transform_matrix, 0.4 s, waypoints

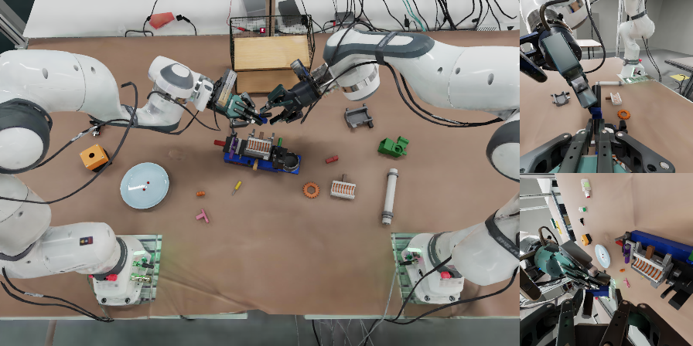R 412 20 260, -29 82 -49, -18 -55 -82, 52. L 412 50 235, -26 -86 -44, -96 28 2, 10. Camera -57 34 1055, 33 2 -94, -1 -100 -2
right matrix: 0.940 -0.181 -0.288 0.412 0.146 -0.548 0.823 0.020 -0.307 -0.816 -0.489 0.260; gripper: 0.052
left matrix: -0.106 -0.961 -0.257 0.412 -0.429 0.278 -0.859 0.050 0.897 0.019 -0.442 0.235; gripper: 0.010

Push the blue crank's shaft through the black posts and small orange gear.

right matrix: 0.944 -0.163 -0.286 0.409 0.160 -0.534 0.830 0.026 -0.288 -0.830 -0.478 0.259
left matrix: -0.107 -0.960 -0.258 0.412 -0.429 0.278 -0.859 0.050 0.897 0.019 -0.442 0.235; gripper: 0.000
